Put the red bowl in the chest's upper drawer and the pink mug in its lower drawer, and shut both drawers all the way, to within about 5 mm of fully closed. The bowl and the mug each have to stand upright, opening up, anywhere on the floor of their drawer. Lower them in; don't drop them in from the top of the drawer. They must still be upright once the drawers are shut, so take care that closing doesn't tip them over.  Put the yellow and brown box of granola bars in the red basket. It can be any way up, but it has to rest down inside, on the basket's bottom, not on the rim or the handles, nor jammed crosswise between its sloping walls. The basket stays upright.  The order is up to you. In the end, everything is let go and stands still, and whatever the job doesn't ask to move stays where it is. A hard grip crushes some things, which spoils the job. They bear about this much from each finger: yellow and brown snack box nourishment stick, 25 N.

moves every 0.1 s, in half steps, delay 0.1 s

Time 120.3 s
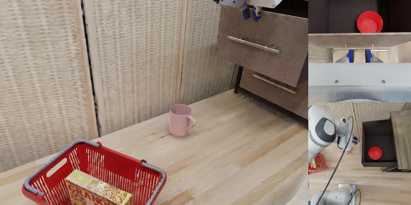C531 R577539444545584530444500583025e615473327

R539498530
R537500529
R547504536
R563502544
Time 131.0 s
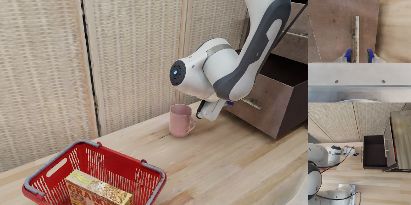C531 R570603435570554547545416530034e582476360

R397488497463500553500
R407496500462500551500
R413516505462498553500
R421522513461500554500
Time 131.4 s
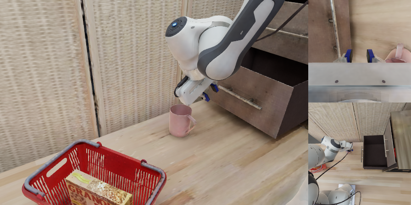C531 R549601434543586529571448548034e586474356

R434540522464500552500
R439548526465498550500
R458542522473498538500
R472528518479498530500
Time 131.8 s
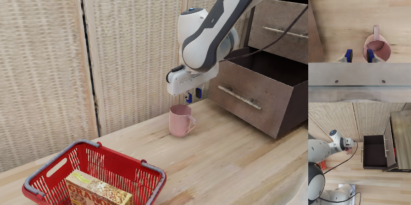C531 R537609439509599506582489556034e583477363

R486506507491500514500
R495500502
hold
hold
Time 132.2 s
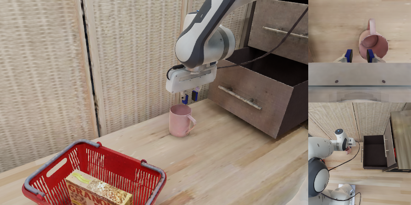C531 R534611441500600500583500556034e582479368

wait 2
R501518498
R501536498
R498552499
R496552503
